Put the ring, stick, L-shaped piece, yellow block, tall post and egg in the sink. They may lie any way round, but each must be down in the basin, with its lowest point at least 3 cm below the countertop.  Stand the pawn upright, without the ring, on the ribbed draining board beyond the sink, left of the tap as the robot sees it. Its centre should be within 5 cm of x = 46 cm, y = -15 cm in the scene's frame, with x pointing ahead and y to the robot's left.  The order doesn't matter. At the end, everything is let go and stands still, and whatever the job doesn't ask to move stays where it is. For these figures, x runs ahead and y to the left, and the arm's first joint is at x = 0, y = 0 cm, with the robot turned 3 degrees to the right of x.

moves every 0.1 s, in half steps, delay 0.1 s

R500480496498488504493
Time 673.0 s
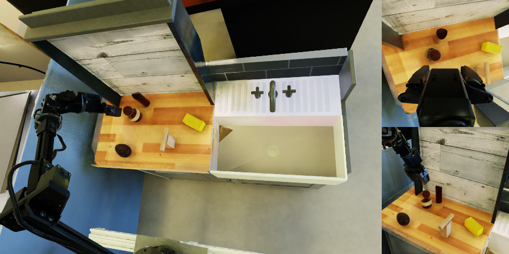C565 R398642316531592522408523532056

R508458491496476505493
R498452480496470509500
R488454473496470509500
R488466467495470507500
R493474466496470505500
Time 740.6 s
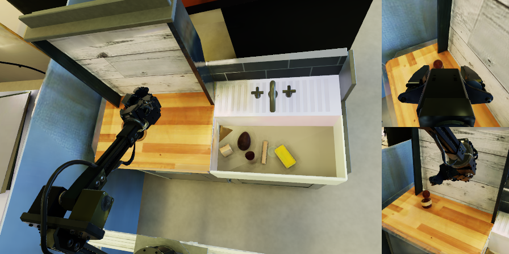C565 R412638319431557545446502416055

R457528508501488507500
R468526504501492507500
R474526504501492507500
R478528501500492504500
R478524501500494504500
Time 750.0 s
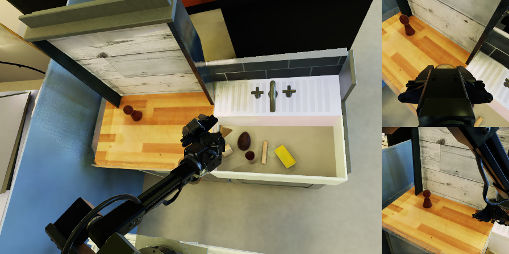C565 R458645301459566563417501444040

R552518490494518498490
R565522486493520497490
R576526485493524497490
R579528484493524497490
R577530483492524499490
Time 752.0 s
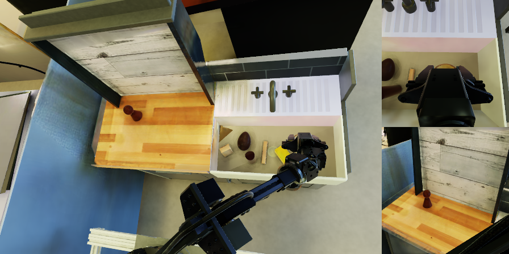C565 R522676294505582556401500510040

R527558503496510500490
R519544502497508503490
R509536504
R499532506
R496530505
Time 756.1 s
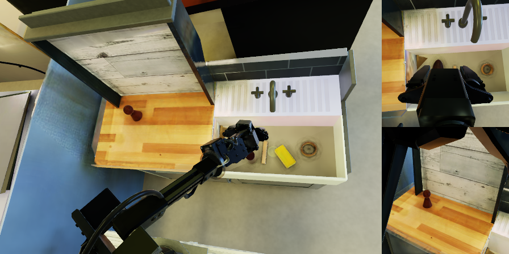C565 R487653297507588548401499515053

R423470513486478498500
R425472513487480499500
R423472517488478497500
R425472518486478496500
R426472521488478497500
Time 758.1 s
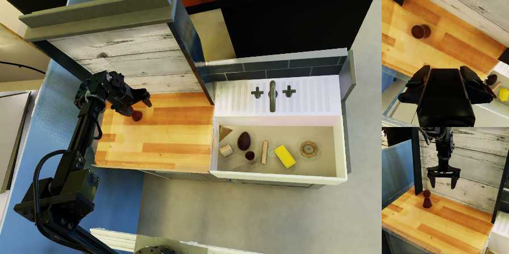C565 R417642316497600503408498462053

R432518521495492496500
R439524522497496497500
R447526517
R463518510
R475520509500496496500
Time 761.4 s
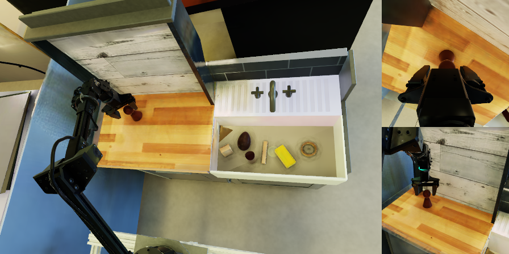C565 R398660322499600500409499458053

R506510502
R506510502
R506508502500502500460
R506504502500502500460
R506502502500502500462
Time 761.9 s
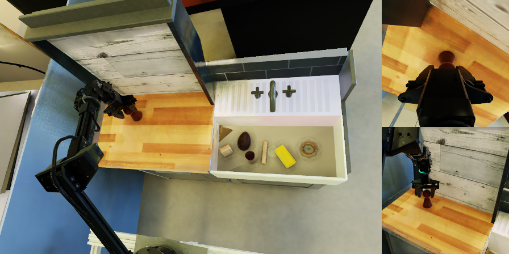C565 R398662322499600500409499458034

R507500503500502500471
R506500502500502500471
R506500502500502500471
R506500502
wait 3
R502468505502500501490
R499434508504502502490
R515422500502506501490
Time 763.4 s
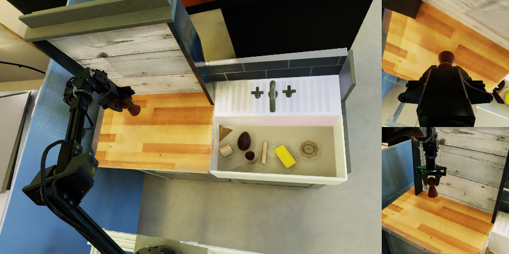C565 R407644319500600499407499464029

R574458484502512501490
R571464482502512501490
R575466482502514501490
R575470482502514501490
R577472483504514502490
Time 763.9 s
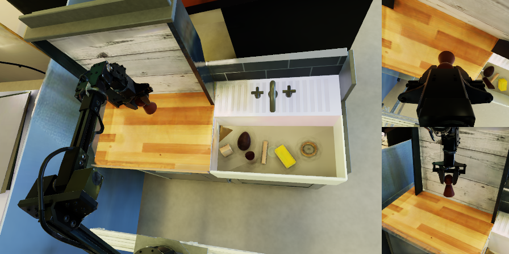C565 R424637316500600500404500472029

R578474481502514501490
R577476483502514501490
R579480484502514501490
R580482482502514501490
R577484483502514501490
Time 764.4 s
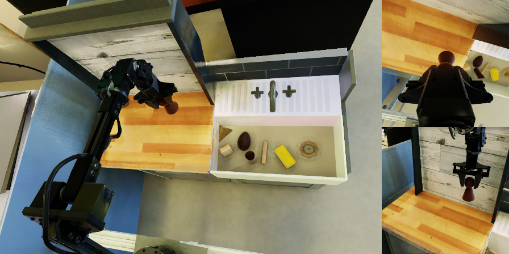C565 R442633312500600500402500481029

R579490488502516501490
R581496493500514500490
R581500493500514500490
R581504500500514500490
R582508502500514500490
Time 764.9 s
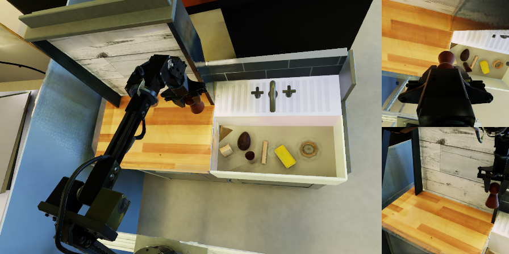C565 R460632311500600501400500491029

R578510505502514501490
R574518514500514500490
R568526525500512500490
R551526522499508502490
R537536527499510502490
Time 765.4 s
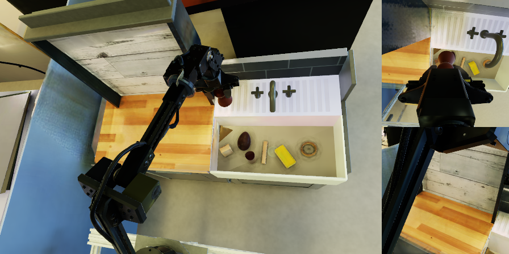C565 R476637315500600501400500500029

R528544540500512500490
R521540537500510500490
R505550535499508502490
R493552536
R488550534
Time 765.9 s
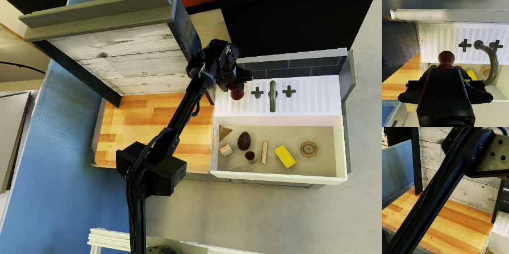C565 R482647324500600501400500507029

R487538525
R490532513
R487526510
R488522508
R489520506
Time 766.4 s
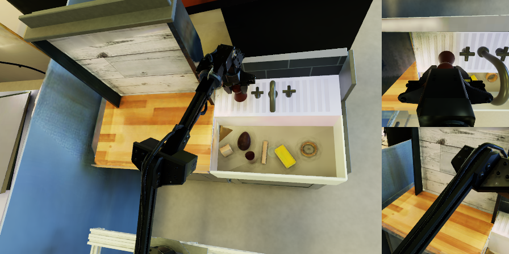C565 R483657326499600499400500509029

R489516506
R489514506
R489514506
R489512506
R489512506
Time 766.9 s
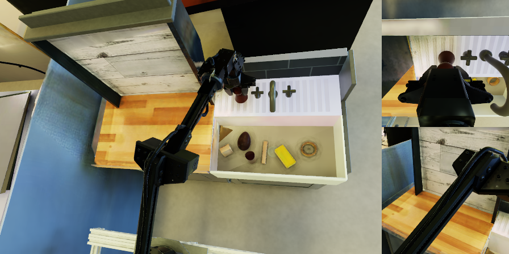C565 R483661327500600499400500509029

R489508506
R489500506
R489496506
R489496506
R489498506
R491496507
R491496505
R494498504
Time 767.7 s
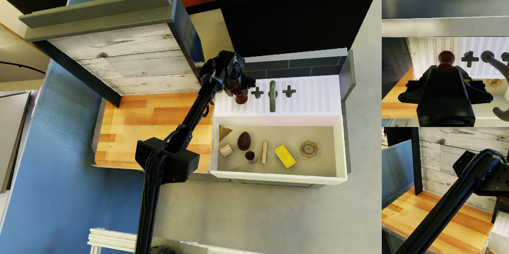C565 R483662327500600500400500509029

R495500502
hold
hold
hold
hold
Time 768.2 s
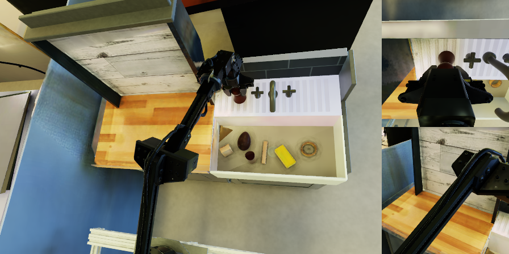C565 R482662327500600500400500509029

R500502500500502500528
R500500500500502500527
R503500499500500500522
hold
hold
hold
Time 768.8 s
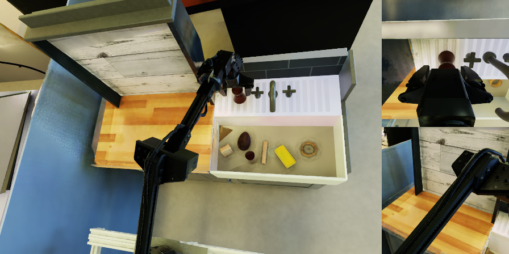C565 R482662327500600500400500509055

hold
R501468503
R504438506503500497500
R511434496503502497500
R514432487503504499500
R511436470502502501500
R505442457502500501500
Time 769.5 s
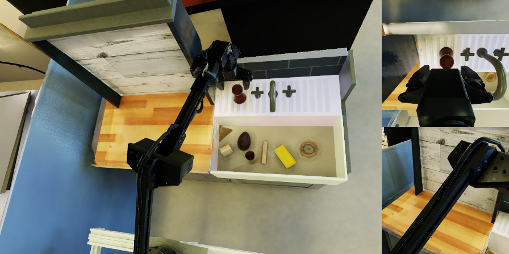C565 R481651326500600501400500509055

R501438442
R503432427
R509452449
R513476480
R511494494
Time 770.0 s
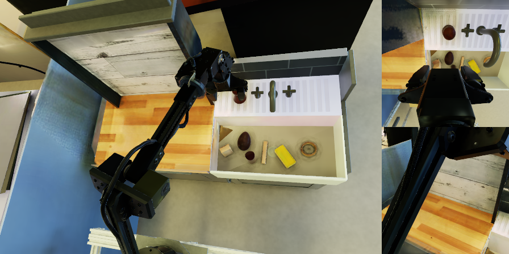C565 R479640315500600501400500508055

R509500493
R509500495
R508500497
R505500498
hold
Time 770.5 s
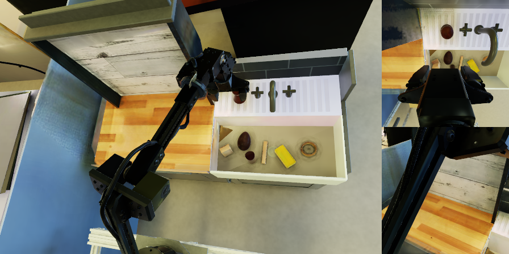C565 R480639314500600501400500509055

hold
hold
hold
hold
hold
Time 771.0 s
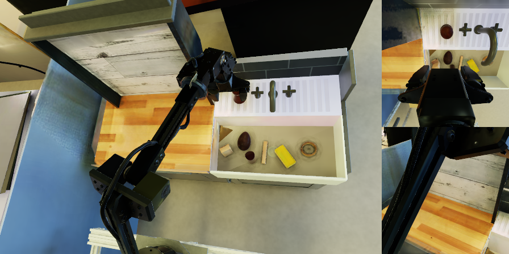C565 R480639314500600501400500509055

hold
hold
hold
hold
hold
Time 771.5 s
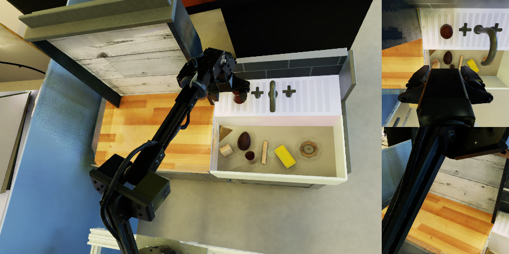C565 R481639314500600501400500509055

hold
hold
hold
hold
hold
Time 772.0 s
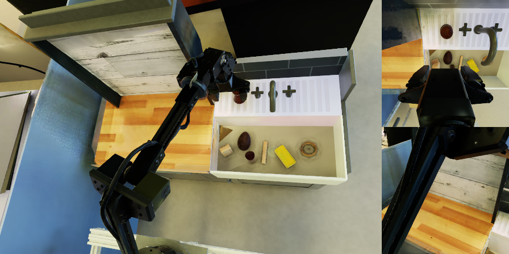C565 R481639314500600501400500509055

done
